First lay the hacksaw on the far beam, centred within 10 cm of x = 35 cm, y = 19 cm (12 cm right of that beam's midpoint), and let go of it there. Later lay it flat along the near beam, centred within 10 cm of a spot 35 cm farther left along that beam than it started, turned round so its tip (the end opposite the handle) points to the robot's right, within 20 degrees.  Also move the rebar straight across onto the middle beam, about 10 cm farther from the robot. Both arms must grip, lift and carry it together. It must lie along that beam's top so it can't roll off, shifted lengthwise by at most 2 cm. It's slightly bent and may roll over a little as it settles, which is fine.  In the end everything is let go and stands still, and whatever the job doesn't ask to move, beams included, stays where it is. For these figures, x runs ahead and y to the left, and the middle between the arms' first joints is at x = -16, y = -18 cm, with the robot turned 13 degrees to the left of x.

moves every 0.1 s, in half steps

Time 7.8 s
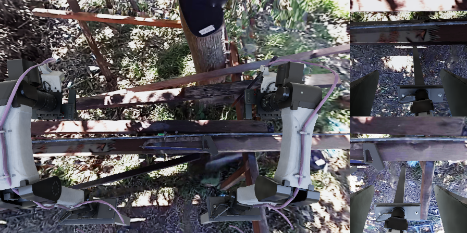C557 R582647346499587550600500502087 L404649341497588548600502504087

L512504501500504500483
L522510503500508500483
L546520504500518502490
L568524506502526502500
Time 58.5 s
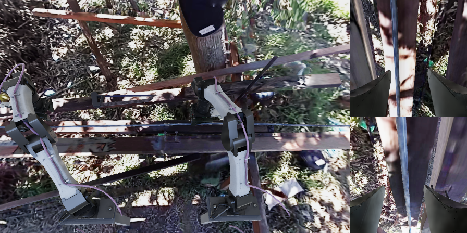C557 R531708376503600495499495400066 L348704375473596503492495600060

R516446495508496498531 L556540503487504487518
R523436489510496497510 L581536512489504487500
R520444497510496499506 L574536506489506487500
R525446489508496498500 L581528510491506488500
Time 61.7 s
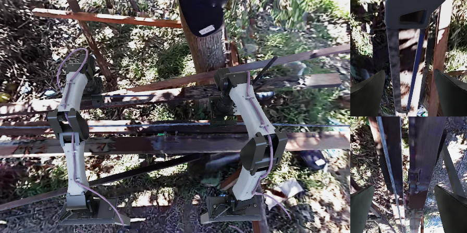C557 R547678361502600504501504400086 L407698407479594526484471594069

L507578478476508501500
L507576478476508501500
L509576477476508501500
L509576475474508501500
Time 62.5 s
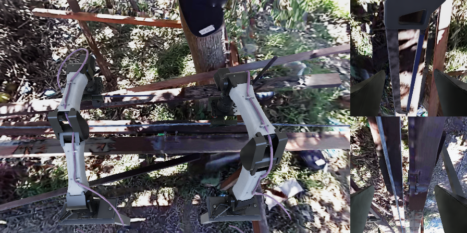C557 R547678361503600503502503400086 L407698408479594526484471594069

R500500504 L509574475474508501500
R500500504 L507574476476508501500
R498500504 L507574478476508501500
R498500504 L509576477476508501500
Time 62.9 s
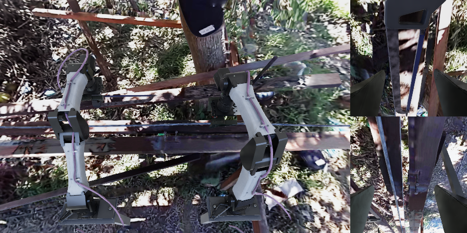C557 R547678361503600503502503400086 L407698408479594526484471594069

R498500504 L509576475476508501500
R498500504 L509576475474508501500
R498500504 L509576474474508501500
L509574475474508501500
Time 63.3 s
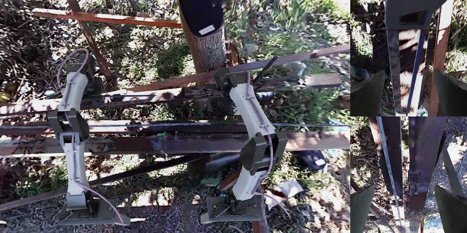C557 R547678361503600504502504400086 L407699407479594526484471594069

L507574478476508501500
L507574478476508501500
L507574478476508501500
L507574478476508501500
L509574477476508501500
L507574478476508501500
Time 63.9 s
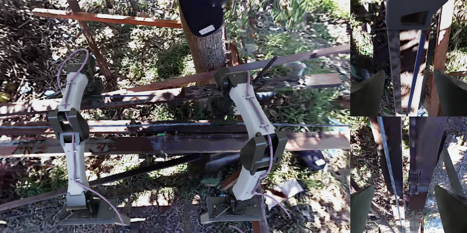C557 R547678361503600504502504400086 L407699407479595525484472595069

L507570480478508501500
L507564480478508503500
L507564478478508503500
L507562480480506501500
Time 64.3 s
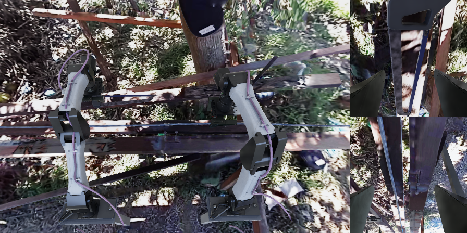C557 R547678361503600504502504400086 L408700407480595524484473595069

L505560480480506503500
L505560480480506503500
L503560480480506503500
L505568478478508503483
L505574476476508503483
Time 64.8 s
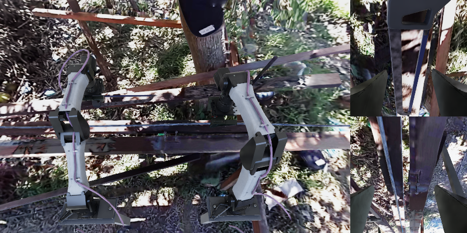C557 R547678361503600504502504400086 L408700407480595524484473595058

L506592472472508503490
L506608468468510504500
L508624466464512504500
L508630464462514506500
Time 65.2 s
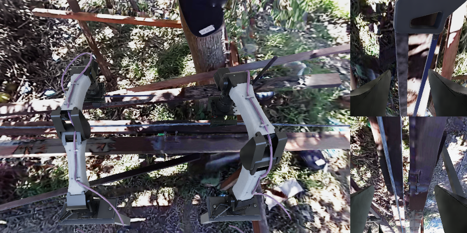C557 R547678361503600504502504400086 L409707406480596519485478596053

L506624466464514506500
L504616466466512506500
L502606468470510506500
L500596470474510505500
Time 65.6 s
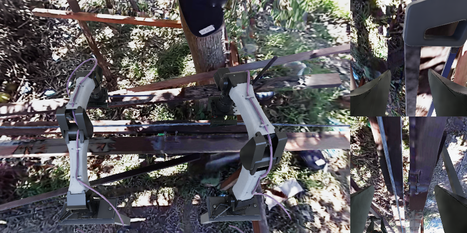C557 R547678361503600504502504400086 L409716405480597512486485598053

L500590472478510505500
L500588470478510503500
L502584466476510503500
L502574468478510503500
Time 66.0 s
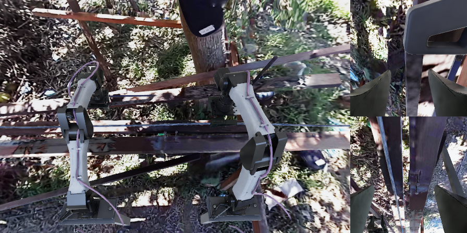C557 R547678361503600504502504400086 L409720405479597512487485598053

L502576468478510503500
L502578466478510503500
L502580466478510503500
L502582462476510503500
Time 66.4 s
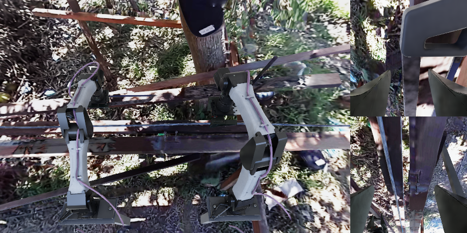C557 R547678361503600504502504400086 L409721406479597514487483598053

L504584458474510503500
L504584458474510503500
L504584456472510503500
L504584456472510503500
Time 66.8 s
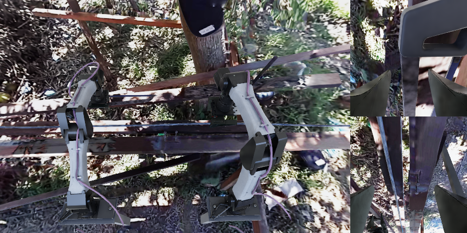C557 R547678361503600504502504400086 L409721406479597514487483598053

L504584456472510503500
L504584456472510503500
L504584456472510503500
L504584456472510503500
L504584456472510503500
L504584454472510503478
L503584452472510503478
L503584448470510502460
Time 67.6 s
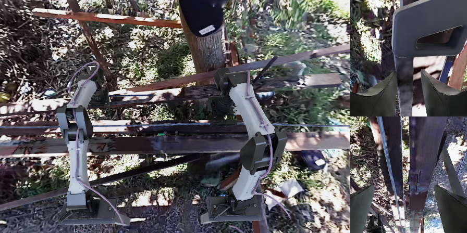C557 R547678361503600504502504400086 L409720408478596518487479597026

L505586442466510502468
L505588440466510502480
L505588440466510502480
L505588440466510502480
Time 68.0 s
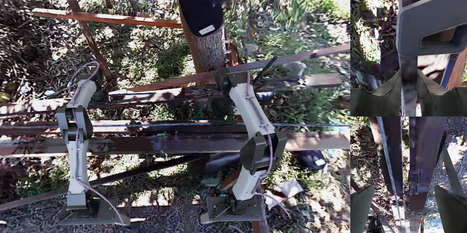C557 R547678361503600504502504400086 L409720408478596518487478597021

L505588440466510502490
L505588440466510502490
L505584442466510502490
L505580444466510502490
L503572450470508502490
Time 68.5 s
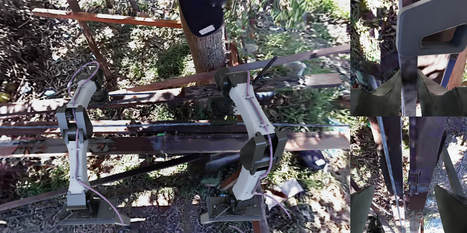C557 R547678361503600504502504400086 L409720408478596518487479597021

L504564456472508502490
L502552464476506501490
L502540472480506501490
L501526482484504501490
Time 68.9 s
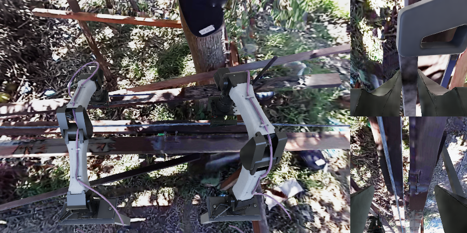C557 R547678361503600504502504400086 L409720407478596515486481597021

L499514488488504501490
L499494490492504500490
L500478492496504502490
L500464494
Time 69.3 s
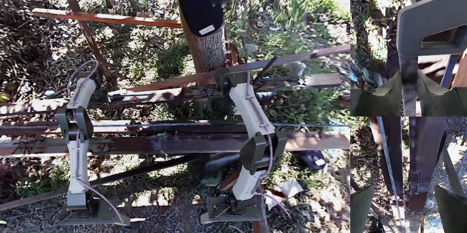C557 R547678361503600504502504400086 L409718405479597512486485598021

L500454494502504502490
L500456496
L500458496504504502490
L500458496504504502490
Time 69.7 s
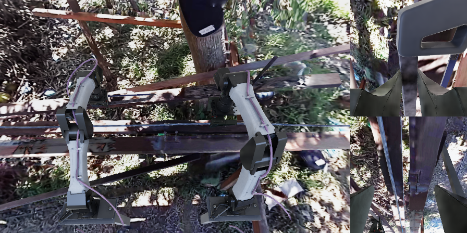C557 R547678361503600504502504400086 L409716404479597511486486598021

L500458500506504502490
L500458500506504502490
L500458500506504502490
L500458500506504502490
L500460500506504502490
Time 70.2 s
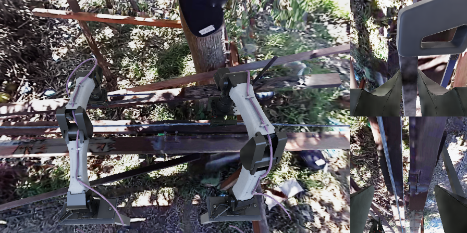C557 R547678361503600504502504400086 L409715404479597512486485598021

L500466500504504502490
L500478500
L500490498
L500494500
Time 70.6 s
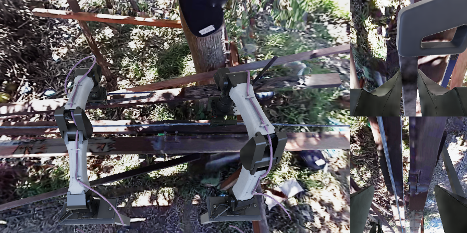C557 R547678361503600504502504400086 L409712404479597513486484598021

L500494500
L500494500
L500494500
L500494500
L500494500
L500494500
L500494502
L498496502
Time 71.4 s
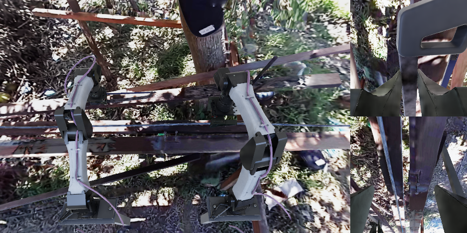C557 R547678361503600504502504400086 L409711404479597513487484598021

hold
hold
hold
L498498492
L497498484
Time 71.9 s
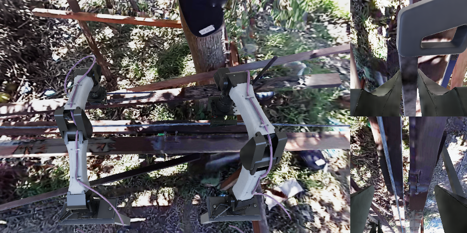C557 R547678361503600504502504400086 L409711404478597514488483598021

L494496462
L489496447
L486498425494500502490
L485500415494500504490
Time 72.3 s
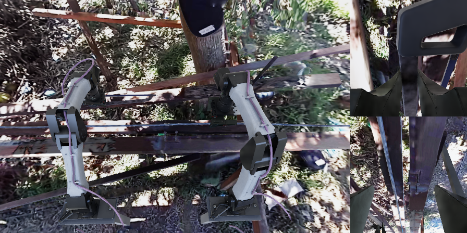C557 R547678361503600504502504400086 L409708396478596516489482598021

L484506431494500502490
L480510429494498504490
L474514423494498504490
L473518411490496505490
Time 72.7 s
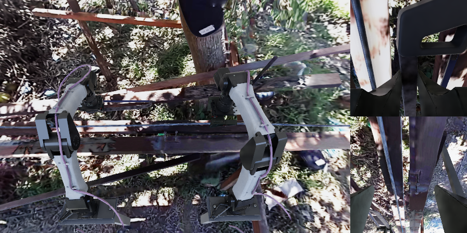C557 R547678361503600504502504400086 L409706385478596516490482598021

L471514411492496504490
L473516409494496506490
L477518411492498504490
L479522409492498504490
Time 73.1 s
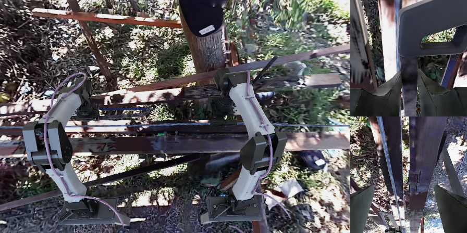C557 R547678361503600504502504400086 L407704372477596516490481598021

L479526409492498504490
L481530409490498505490
L483532409490498505490
L485534409490496507490
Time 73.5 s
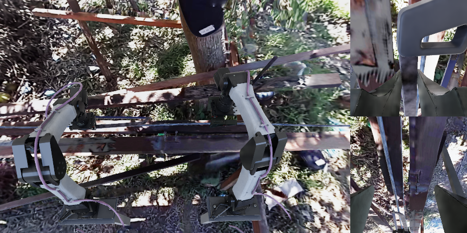C557 R547678361503600504502504400086 L407704358476596516491481598021

L485536415490496505490
L486540421490496505490
L486544427490496505490
L488546431488498505490
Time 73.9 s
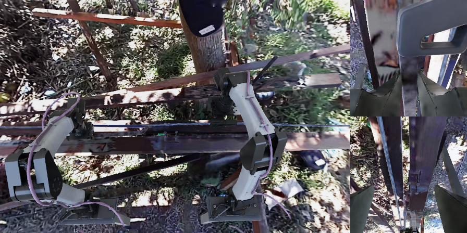C557 R547678361503600504502504400086 L406706347474595516491481598021

L489546441490498503490
L489546449490496503490
L489544452490496503490
L492542458488496503490
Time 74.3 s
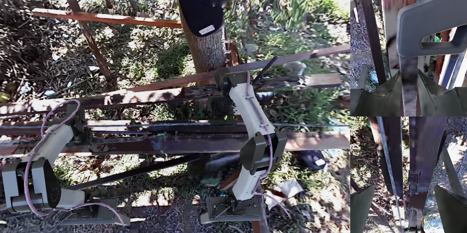C557 R547678361503600504502504400086 L407708341474595516491481598021

L490542464490496503490
L490542468490496503490
L492544468488496503490
L490540470488496503490
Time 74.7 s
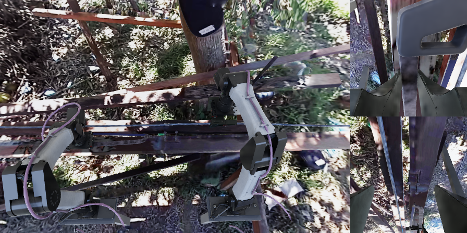C557 R547678361503600504502504400086 L407710339474595516491481598021

L491540472490496503490
L491538474490496503490
L493536474490496501490
L491534476488496501490
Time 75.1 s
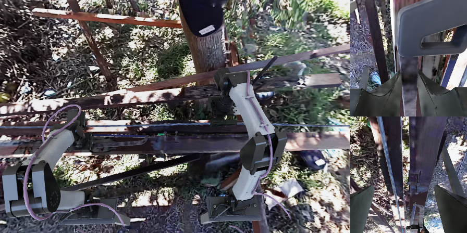C557 R547678361503600504502504400086 L407712338473595516491481598021

L491532478490496501490
L491530480490496501490
L491530478490496501490
L493530478488498501490
L493530478488496501490
L493530478488496501490
L491530478490496501490
L493530478490496501490
L493530478488496501490
L493532478488496501490
L493532480488496501490
L493532478488496501490
L493532478488496501490
L493532478488496501490
L493532478488496501490
L491532478488496501490
L493528482490496501490
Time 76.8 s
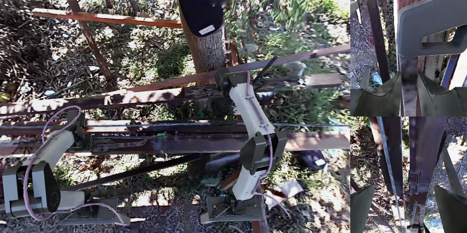C557 R547678361503600504502504400086 L406713337473595515490482598021

L493522488492498500490
L495520490492498500490
L495520490492498500490
L495520490492498500490
L495520490492498500490
L495520490492498500490
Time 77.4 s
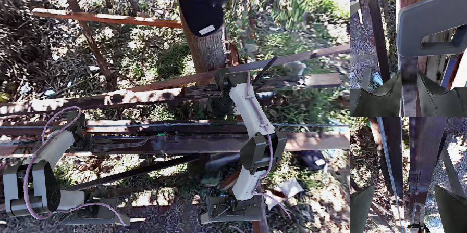C557 R547678361503600504502504400086 L406714337473595513490483598021

L497516490494498500490
L498508494
hold
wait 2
L500508498
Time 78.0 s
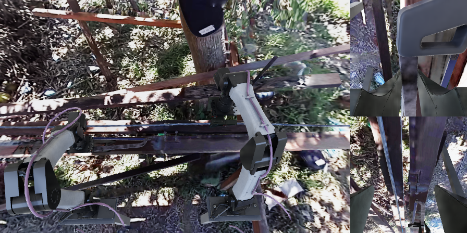C557 R547678361503600504502504400086 L406715336473596512490485598021

L502514498
L504518494500502500490
L504514494
L504514494
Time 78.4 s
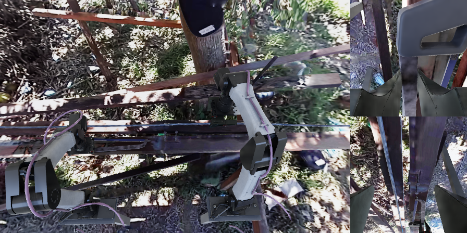C557 R547678361503600504502504400086 L406718335473595512490485598021

L502514498
L502516500
L504518498
L504512496
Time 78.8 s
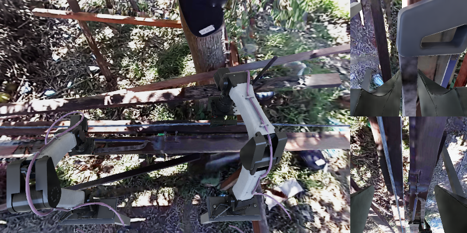C557 R547678361503600504502504400086 L406720335473595512490484598021

L504512496
L502514500
L502514500
L504516496
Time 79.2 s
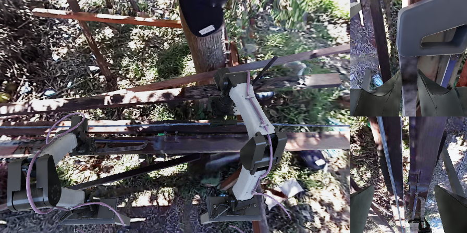C557 R547678361503600504502504400086 L406722336473595513490484598021

L504518496
L500500500500500500490
L500500500500500500490
hold
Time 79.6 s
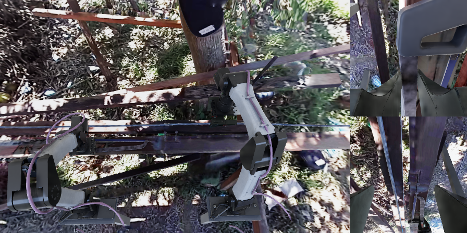C557 R547678361503600504502504400086 L405722336472595514490482598021

hold
L500500498500500500517
L500500498500500500517
L500500498500500500515
hold
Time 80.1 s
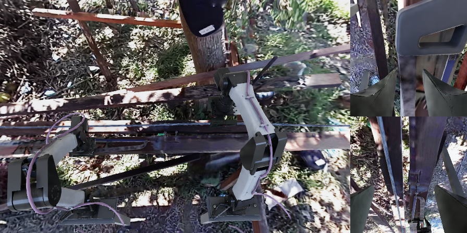C557 R547678361503600504502504400086 L405722337472595515490482598037

L502500498
L504502498
L504502498
L504494496
L504486496
L502468496
L500448500
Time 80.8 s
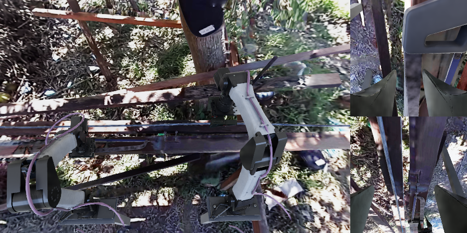C557 R547678361503600504502504400086 L405720334472595512490485598037

L493420510
L487404515506500500500
L481394515506502500540
L475390515506504500540
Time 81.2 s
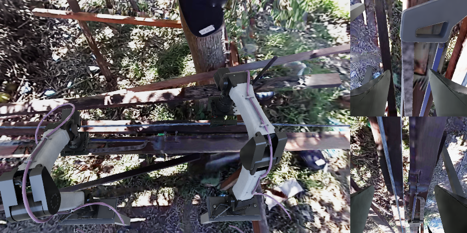C557 R547678361503600504502504400086 L402706335472595511487485598065

L475398513506506500533
L477406513506506500511
L487428511506508498506
L494446508506508496500
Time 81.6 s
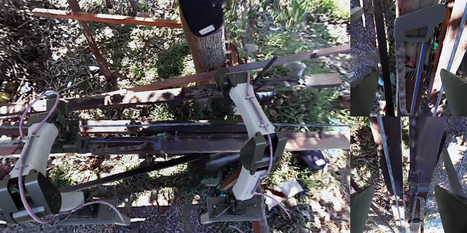C557 R547678361503600504502504400086 L397692336470595512487483598087

L502468506504506496500
L508480506502506494500
L510486505502506494500
L510490505502506494500
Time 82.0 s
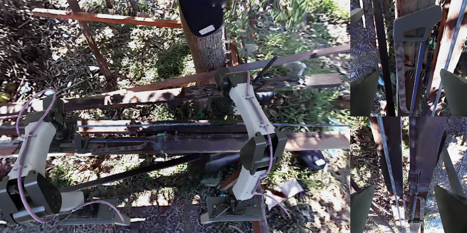C557 R547678361503600504502504400086 L397690336470594513488483598087

L510492505502504494500
L510492503502504494500
L512492505502504494500
L512492505502504494500
L510492505502504494500
L512492505502504494500
L512492505502504494500
L512492505502504494500
L510492505502504494500
L510492505502504494500
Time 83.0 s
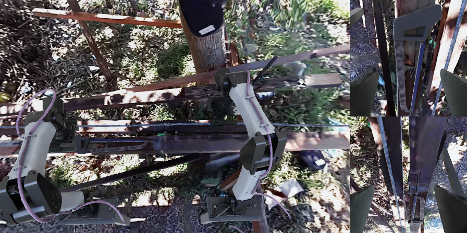C557 R547678361503600504502504400086 L397690336470595513489483598087

L510494503502504496500
L508494504
L508494504
L508494504
L508494504
L508494504
L508494504
L508496504
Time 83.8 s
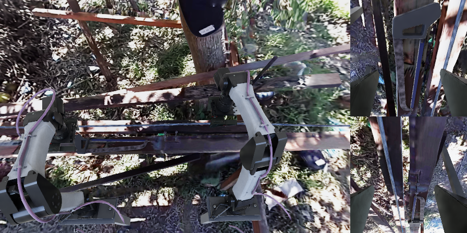C557 R547678361503600504502504400086 L397690336471595514489482598087

L506498502
L504498500
hold
hold
